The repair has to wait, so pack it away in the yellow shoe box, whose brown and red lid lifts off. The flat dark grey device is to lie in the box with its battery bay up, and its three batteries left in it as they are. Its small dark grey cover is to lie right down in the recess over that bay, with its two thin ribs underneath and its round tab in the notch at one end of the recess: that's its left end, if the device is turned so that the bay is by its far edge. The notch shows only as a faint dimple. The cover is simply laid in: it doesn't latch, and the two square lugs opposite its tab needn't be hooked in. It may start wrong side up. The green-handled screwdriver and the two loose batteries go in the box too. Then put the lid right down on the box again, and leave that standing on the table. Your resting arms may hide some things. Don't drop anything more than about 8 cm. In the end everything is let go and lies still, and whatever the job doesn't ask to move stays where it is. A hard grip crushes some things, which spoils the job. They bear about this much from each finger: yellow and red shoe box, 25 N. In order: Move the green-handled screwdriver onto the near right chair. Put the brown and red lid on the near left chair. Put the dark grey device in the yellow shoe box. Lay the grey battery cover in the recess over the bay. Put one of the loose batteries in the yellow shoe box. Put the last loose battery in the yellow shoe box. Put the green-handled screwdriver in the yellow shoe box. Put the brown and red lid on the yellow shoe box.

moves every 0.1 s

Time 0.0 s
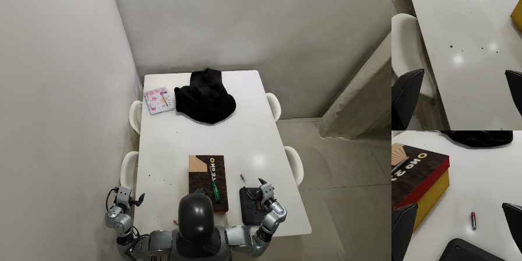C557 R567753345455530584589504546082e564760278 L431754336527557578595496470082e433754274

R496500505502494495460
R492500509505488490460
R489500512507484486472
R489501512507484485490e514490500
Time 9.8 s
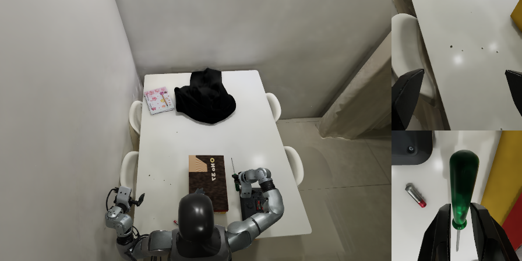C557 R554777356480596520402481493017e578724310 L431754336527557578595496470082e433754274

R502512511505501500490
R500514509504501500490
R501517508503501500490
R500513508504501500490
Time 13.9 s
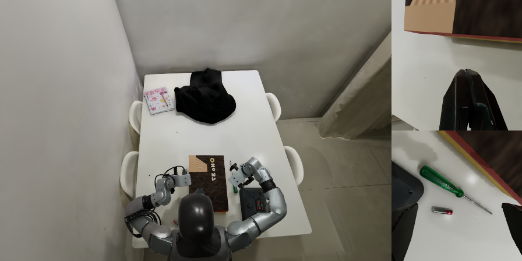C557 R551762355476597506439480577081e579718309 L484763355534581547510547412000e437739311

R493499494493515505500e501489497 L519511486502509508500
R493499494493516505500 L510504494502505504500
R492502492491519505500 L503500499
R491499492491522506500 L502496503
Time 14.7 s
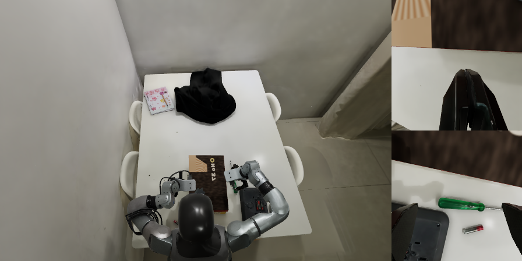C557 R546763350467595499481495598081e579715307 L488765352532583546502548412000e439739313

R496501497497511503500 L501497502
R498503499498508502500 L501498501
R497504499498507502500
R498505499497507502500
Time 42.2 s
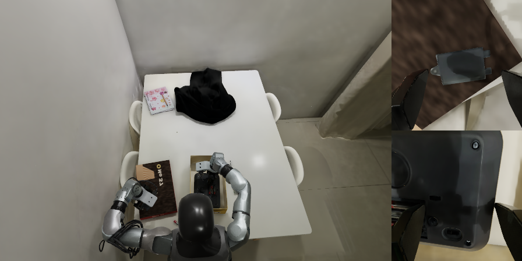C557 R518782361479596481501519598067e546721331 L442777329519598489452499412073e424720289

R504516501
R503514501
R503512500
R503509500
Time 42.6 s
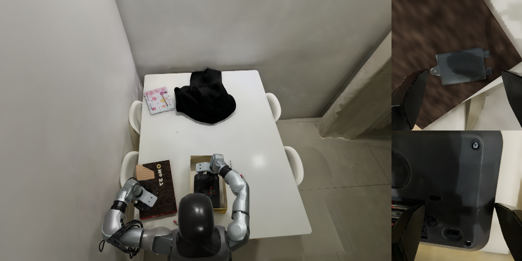C557 R518785361479596482501519598067e545723331 L442777329519598489452499412073e424720289

R504509499
R503511499
R503512499
R503509499
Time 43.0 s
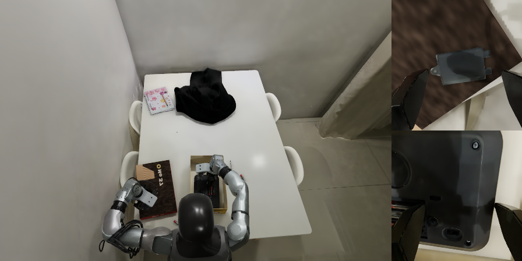C557 R518787361479596482501519598067e544725330 L442777329519598489452499412073e424720289

R504506500
R503505499
R504504499
R503504498
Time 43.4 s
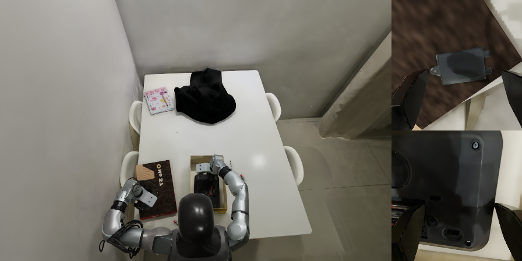C557 R518788361479596482501518598067e544725330 L442777329519598489452499412073e424720289

R503504498500499498514
R502503498500499498508
R501502499500499499506
R502502500
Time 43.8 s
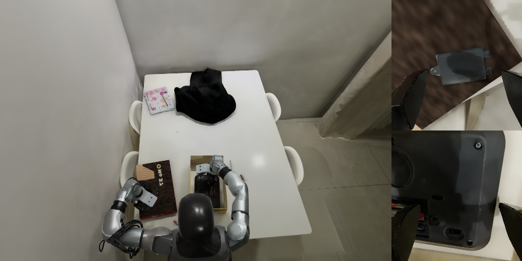C557 R519788361480596482500519598075e544725330 L442777329519598489452499412073e424720289

hold
hold
hold
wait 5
R500490500 L501508502
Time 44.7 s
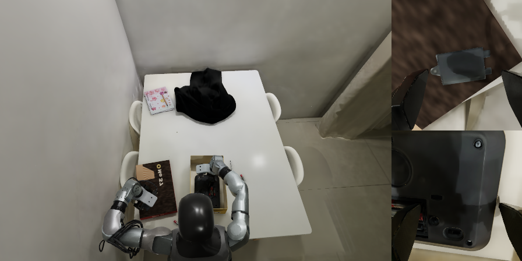C557 R519788361481596482500518598075e544725330 L442777329519597489452499412073e424720289

R500479500 L502516503
R500467500 L502518502499499500500
R499461499 L499515500
R497460497 L499512499
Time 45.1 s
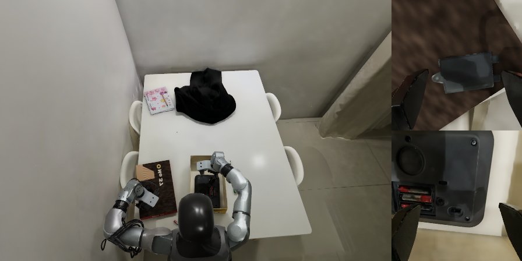C557 R520778362482597484500517599075e547718330 L443781330520597489452500412073e424723291

R500460494499502502460 L499510499
R504460492500504502460 L499509499
R505461492500504503469 L499509499
R513476486501508504487 L500507499
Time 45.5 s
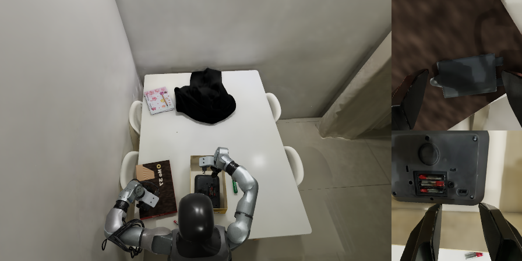C557 R523764360481597486505515599033e553710328 L443784330520597489453500412073e424724291

R523489482503512505500 L500504498
R526496480504513506500 L500503499
R525498482505511506500 L500502498
R528497486505512506500 L500502498
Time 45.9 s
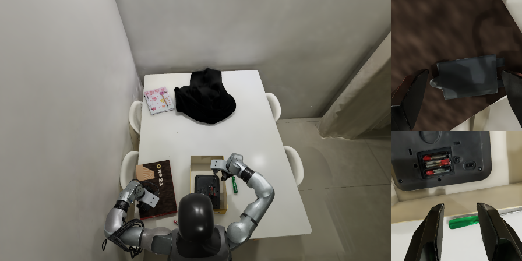C557 R536763355475597495522511597031e566707320 L443784330520597489453500412073e424724291

R528497489505512506500 L499502498
R528498496505512506500 L499502499
R530498503506512506500
R529497507506511506500
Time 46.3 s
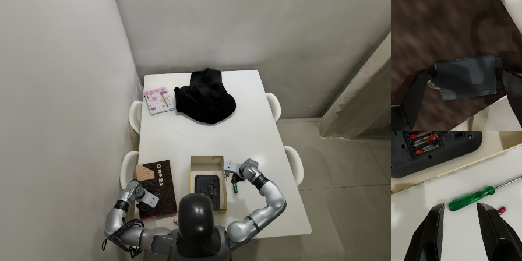C557 R550763354470595506539506592031e575707311 L443785330520597488453499412073e424724291

R529503511507513507500 L500500500500500500472
R529510515508515507500 L500500500500500500473
R523510514507513506500 L500500500500500500484
R518515516508513506500
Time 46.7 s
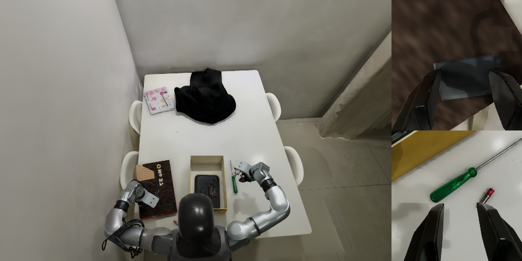C557 R559768357467593516551503586031e578709307 L443785329520597488453499412047e424724291

R516521515507514506500
R515524515507514506500
R508513512506509504500
R506511510505508504500
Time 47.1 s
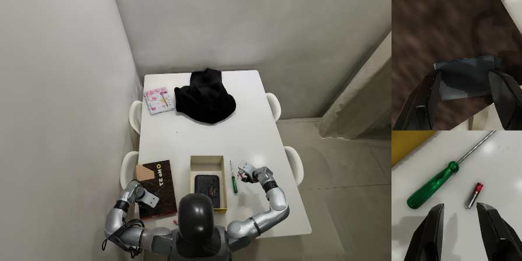C557 R564776360466590526562500579031e579713308 L443785330520597488453499412047e424724291

R505512508504508503500
R506513507503508503500
R504510507503506503500e502512499
R504508507503506503500e502512499
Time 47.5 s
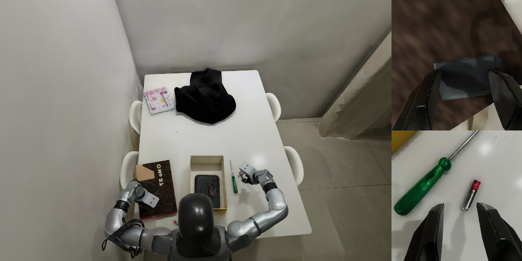C557 R565782361465589530568501574031e579716308 L443785330520597488453499412047e424724291

R503504508504505502500
R503500509504504501500
R503502506503503502500
R503503505503503502500
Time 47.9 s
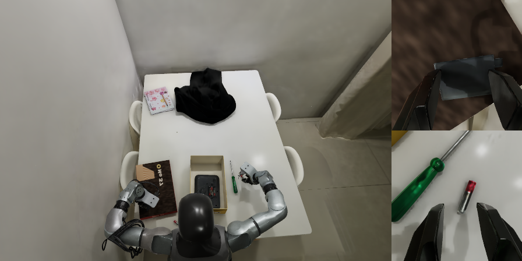C557 R566784363466588534570500572031e579719308 L443785330520597488453499412047e424724291

R503503505503504502500
R501502505502503502500 Le500495502
R500499504502503502500 Le500495502
R501498503
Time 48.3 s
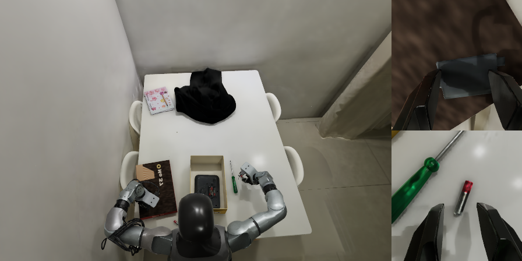C557 R567785363466587535571499570031e579720308 L443785330519598489453500412047e424724292

R500497502 L500501497
R500497502 L500500498
R500497502 L500500498
R501498501 L500500498
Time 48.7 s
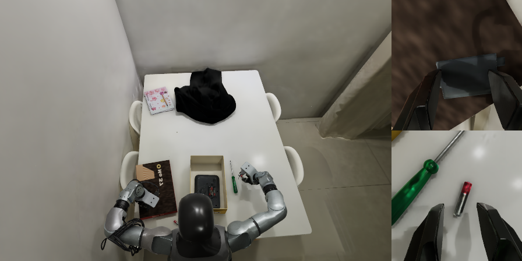C557 R567785364466587537572499569031e579720308 L443785330520598490453500412046e424723292

L500500498
L500500498
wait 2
L500500498
L500498498
L500496498
L500496498499500500527
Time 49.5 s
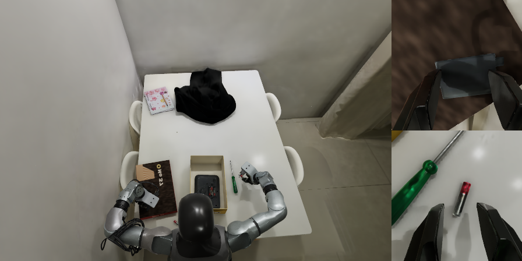C557 R567784364466586537572499569031e579720308 L442785330520597488453499412052e424723292

L500497499500500500527
L500497501501501500516
L500497502
L500497502
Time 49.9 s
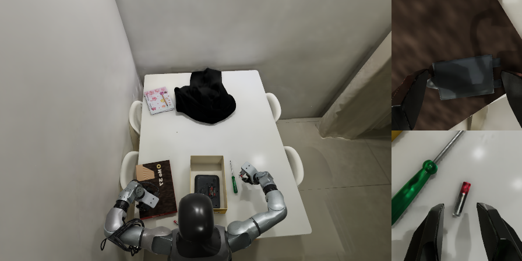C557 R567784364466586537572499569031e579720308 L443784329520597488453498412072e424723291

L499497502
L500497502
L500498502
hold
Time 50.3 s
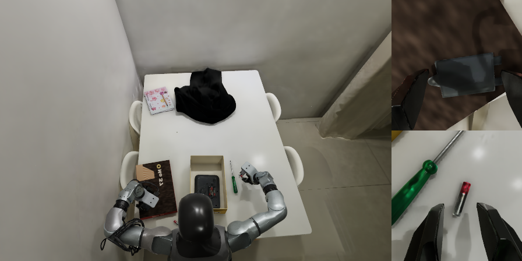C557 R567784364466586537572499569031e579720308 L442784330519597489452499412073e424723291

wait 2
L500500500
L500501500
L500502500
L500504500
L500505500
L500505500
L500506499
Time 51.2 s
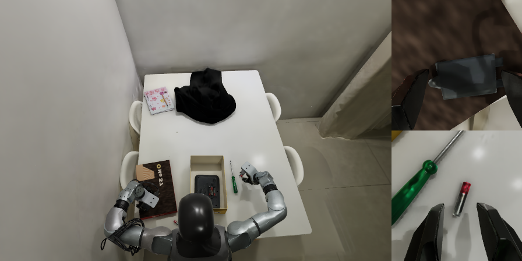C557 R567784364466586537572499569031e579720308 L443784330520597489453500412073e424723292

L500506499
L499506499
L499506499
L500506499
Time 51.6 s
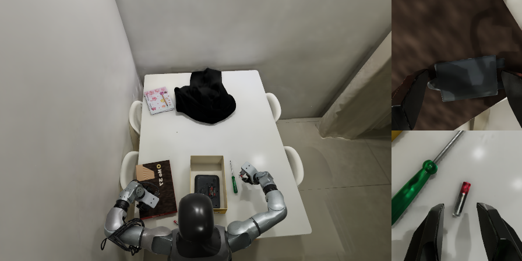C557 R567784364466586537572499569031e579720308 L443785330520597489452500412073e424724292

L500507499
L500500500
hold
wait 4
L500501500501500500473
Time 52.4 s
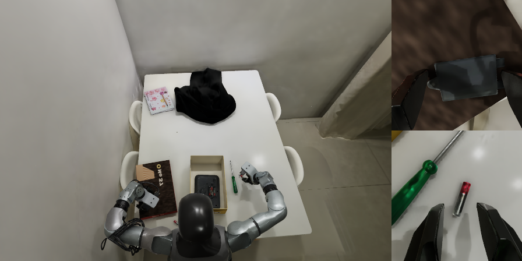C557 R567784364466586537572499569031e579720308 L443785330520597488453499412067e424724292

L501501500501500499473
L501500500501500499484
L501500500500501499485
L501501500500501500485
